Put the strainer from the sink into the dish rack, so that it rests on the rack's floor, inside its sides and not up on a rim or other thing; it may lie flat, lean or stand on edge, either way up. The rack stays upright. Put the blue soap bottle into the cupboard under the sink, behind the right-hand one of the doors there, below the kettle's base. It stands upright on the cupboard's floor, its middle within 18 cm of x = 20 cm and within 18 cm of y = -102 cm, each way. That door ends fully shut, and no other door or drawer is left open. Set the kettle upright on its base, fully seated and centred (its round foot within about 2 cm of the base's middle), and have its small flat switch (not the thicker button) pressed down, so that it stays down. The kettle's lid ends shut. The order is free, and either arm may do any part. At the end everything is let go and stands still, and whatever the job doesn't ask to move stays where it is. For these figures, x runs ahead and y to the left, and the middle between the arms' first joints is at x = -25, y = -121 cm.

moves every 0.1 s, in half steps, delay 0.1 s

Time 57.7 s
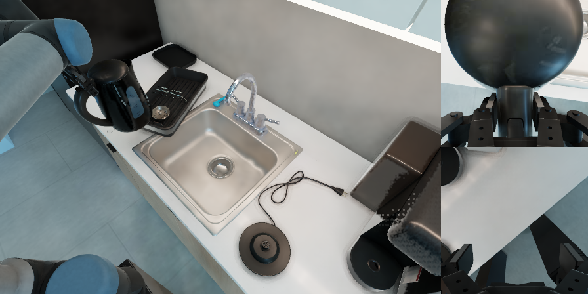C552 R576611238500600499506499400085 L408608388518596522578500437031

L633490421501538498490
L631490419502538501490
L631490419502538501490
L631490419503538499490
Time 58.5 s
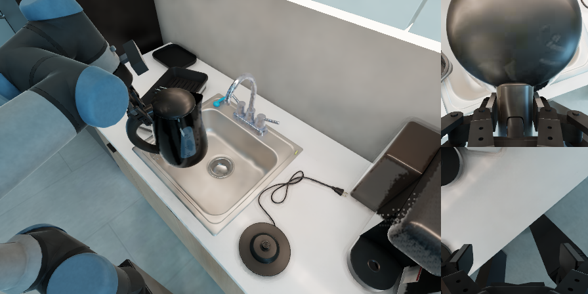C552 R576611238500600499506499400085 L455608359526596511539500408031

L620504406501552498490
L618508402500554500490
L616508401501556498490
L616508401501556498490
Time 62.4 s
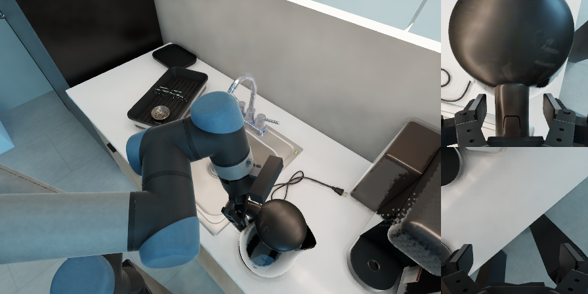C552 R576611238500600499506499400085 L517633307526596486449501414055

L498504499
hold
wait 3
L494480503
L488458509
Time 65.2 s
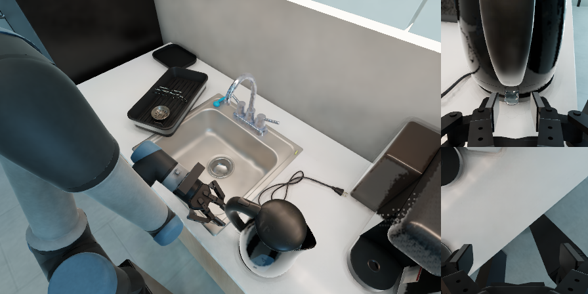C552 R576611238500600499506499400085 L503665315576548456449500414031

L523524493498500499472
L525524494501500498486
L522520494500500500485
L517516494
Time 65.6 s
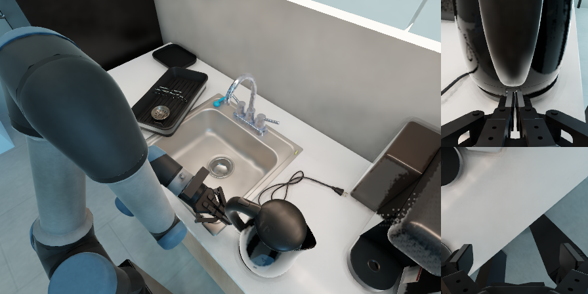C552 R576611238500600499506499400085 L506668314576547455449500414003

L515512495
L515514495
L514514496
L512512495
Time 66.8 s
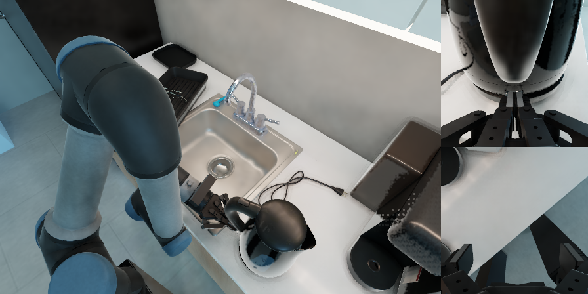C552 R576611238500600499506499400085 L510674312576547455449499414001

L502504501
hold
hold
hold
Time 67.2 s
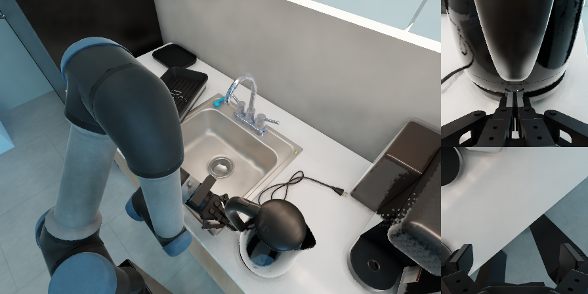C552 R576611238500600499506499400085 L510675312576547455449500414001

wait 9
L494494506
L488486509
L480474514502500501514
L477468515
L470456519501500498517
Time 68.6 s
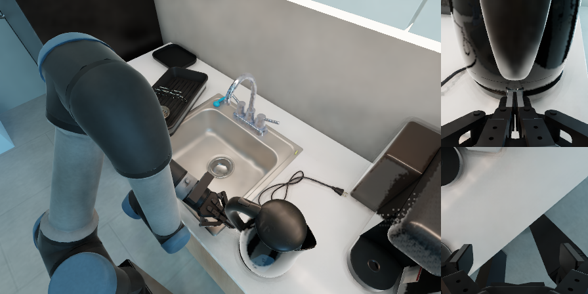C552 R576611238500600499506499400085 L508672314576547455449499414007

L464450521501500498506
L460440525501500498529
L458438524501500498526
L463444523501500498540
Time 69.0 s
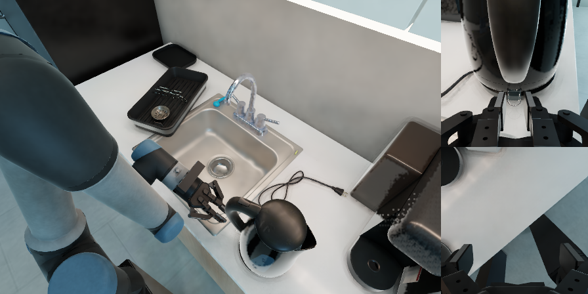C552 R576611238500600499506499400085 L501663317576547455449500414024

L470454519501500498530
L486472512500500500519
L493486508501498498507
L501496503
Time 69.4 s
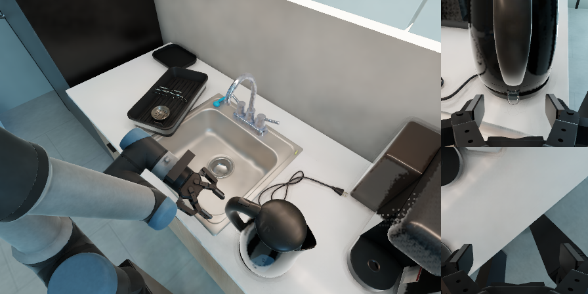C552 R576611238500600499506499400085 L497657320576547455449500414060

hold
hold
hold
hold
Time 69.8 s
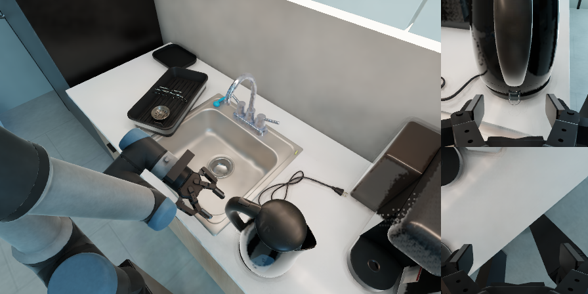C552 R576611238500600499506499400085 L497656320576547456450500414060

hold
hold
hold
hold
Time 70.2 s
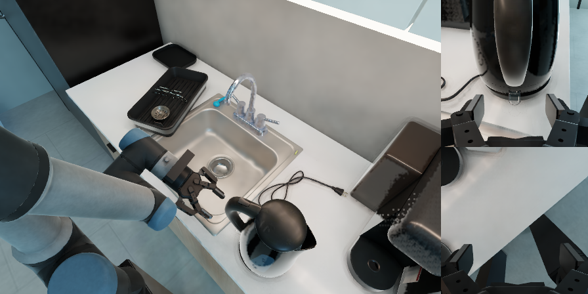C552 R576611238500600499506499400085 L497656320576547456450500414060

hold
hold
hold
hold
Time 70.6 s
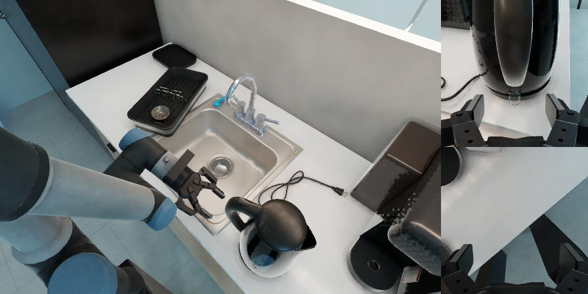C552 R576611238500600499506499400085 L497656320576547456450500414060

hold
hold
hold
hold
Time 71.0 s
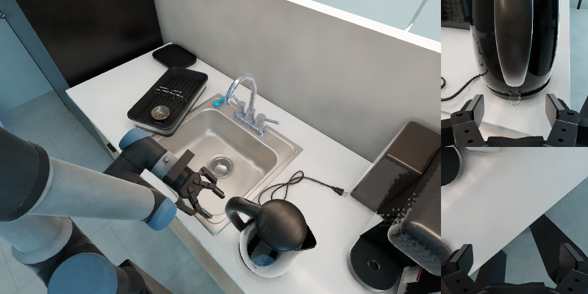C552 R576611238500600499506499400085 L497656320576547456450500414060

done
